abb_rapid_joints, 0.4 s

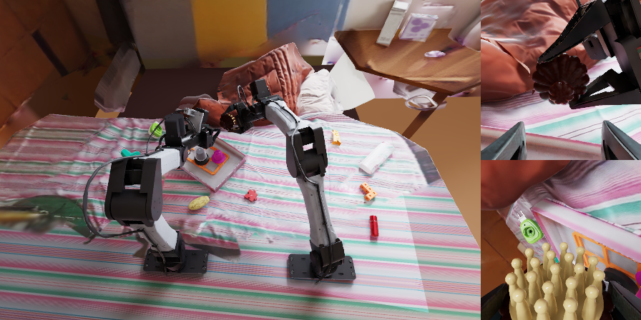R joints 21 140 122 -35 -46 79, 507 94 117, 13 82 -56, -61 -38 -70, 67. L joints 1 93 46 20 32 4, 438 146 153, 76 -52 -38, -49 -85 18, 53. Camera -160 4 842, 56 4 -83, 4 -100 -2
T_ROB_R: MoveAbsJ [20.7,140.3,122.2,-35.3,-45.6,78.6], vmax, fine, tool0;
T_ROB_R: g_MoveTo 66.8;
T_ROB_L: MoveAbsJ [0.6,92.6,46.0,19.6,31.8,3.8], vmax, fine, tool0;
T_ROB_L: g_MoveTo 53.2;

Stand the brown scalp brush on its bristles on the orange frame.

T_ROB_R: g_MoveTo 50.1;
T_ROB_L: MoveAbsJ [-3.1,102.5,51.6,24.9,28.6,2.0], vmax, fine, tool0;
T_ROB_L: g_MoveTo 52.9;
